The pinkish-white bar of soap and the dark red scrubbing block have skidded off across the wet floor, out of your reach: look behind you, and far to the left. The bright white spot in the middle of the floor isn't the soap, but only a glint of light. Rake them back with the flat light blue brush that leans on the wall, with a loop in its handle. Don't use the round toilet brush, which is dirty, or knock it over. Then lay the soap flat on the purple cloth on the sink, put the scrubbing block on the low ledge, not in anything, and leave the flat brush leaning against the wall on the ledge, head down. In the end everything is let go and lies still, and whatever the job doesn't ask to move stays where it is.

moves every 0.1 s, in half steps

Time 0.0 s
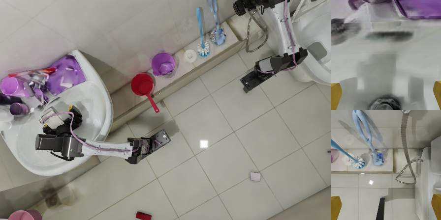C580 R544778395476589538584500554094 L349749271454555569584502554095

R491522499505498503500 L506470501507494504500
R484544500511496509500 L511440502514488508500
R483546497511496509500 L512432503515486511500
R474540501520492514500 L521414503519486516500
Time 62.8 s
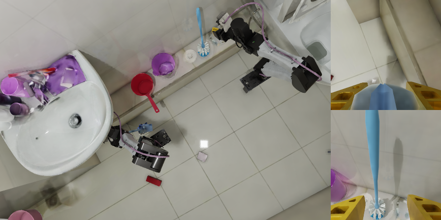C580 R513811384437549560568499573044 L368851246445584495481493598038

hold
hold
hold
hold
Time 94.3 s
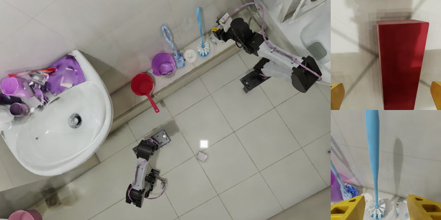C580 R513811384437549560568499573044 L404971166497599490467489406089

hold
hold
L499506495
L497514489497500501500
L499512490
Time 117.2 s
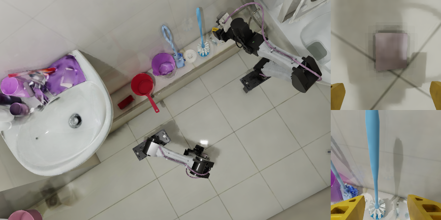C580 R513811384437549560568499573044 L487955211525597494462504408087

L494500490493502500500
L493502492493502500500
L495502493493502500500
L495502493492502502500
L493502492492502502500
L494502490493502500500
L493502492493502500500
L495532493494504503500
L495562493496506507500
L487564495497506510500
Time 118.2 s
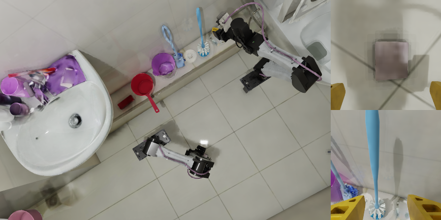C580 R513811384437549560568499573044 L491959210528596493462504408087

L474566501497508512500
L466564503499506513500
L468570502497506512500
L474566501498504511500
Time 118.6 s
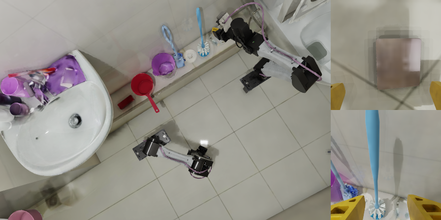C580 R513811384437549560568499573044 L493967209526596494460505408087

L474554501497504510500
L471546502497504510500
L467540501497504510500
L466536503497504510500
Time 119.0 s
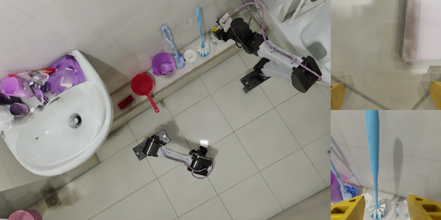C580 R513811384437549560568499573044 L494972209526596494460505408087

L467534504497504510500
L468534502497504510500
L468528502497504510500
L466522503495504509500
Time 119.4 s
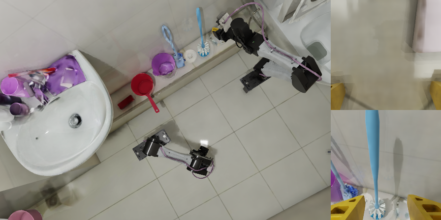C580 R513811384437549560568499573044 L494974208526596494460505408087

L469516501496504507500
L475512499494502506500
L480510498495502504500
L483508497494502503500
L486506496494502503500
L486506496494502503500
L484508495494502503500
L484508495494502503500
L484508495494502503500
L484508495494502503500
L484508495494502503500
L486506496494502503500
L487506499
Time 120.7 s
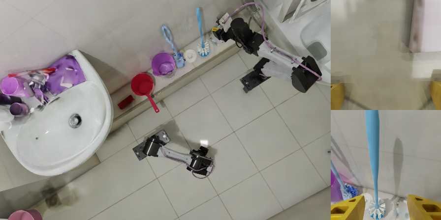C580 R513811384437549560568499573044 L494975208525596492460503409087

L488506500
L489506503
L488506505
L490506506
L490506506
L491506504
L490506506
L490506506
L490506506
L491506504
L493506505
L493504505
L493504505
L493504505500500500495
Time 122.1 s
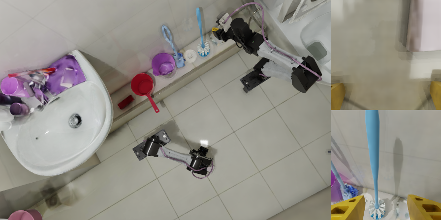C580 R513811384437549560568499573044 L494975207525596491459502409087

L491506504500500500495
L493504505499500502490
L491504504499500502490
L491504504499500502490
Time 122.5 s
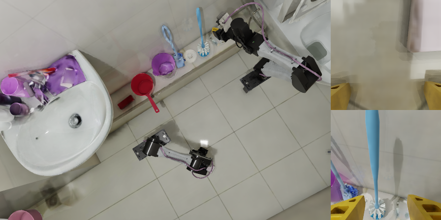C580 R513811384437549560568499573044 L494975207525596491459502409075

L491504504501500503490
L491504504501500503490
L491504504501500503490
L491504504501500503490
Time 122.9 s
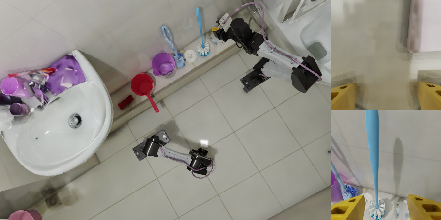C580 R513811384437549560568499573044 L494975207525596491459502409059

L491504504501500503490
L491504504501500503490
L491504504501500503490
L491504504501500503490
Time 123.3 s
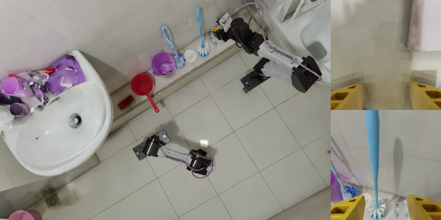C580 R513811384437549560568499573044 L494975208526596491460502409044

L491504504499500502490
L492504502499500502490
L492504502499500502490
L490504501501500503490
